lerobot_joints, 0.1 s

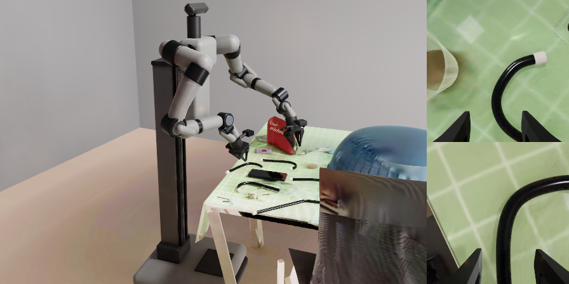R joints 17 31 -61 -123 -17 61 -8, 235 87 45, 20 43 -88, 90 -43 -1, 35. L joints -4 55 -25 -117 14 45 -31, 470 192 108, 31 -38 -87, -79 -62 -1, 34. Torso joints 702. Base. Camera 741 -1722 813, -32 88 -34, 94 34 0
{"right_j1.pos": 16.8, "right_j2.pos": 30.6, "right_j3.pos": -61.2, "right_j4.pos": -123.1, "right_j5.pos": -17.0, "right_j6.pos": 61.4, "right_j7.pos": -8.2, "right_grip.pos": 38, "left_j1.pos": -3.7, "left_j2.pos": 55.1, "left_j3.pos": -25.2, "left_j4.pos": -116.6, "left_j5.pos": 13.9, "left_j6.pos": 44.5, "left_j7.pos": -30.6, "left_grip.pos": 38, "t1.pos": 702.0, "forward.pos": 0.0, "left.pos": 0.0, "turn_left.pos": 0.0}

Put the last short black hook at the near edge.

{"right_j1.pos": 14.9, "right_j2.pos": 35.5, "right_j3.pos": -63.2, "right_j4.pos": -132.0, "right_j5.pos": -15.8, "right_j6.pos": 66.4, "right_j7.pos": -8.2, "right_grip.pos": 39, "left_j1.pos": -3.7, "left_j2.pos": 55.1, "left_j3.pos": -25.2, "left_j4.pos": -116.6, "left_j5.pos": 13.9, "left_j6.pos": 44.5, "left_j7.pos": -30.6, "left_grip.pos": 40, "t1.pos": 702.0, "forward.pos": 0.0, "left.pos": 0.0, "turn_left.pos": 0.0}
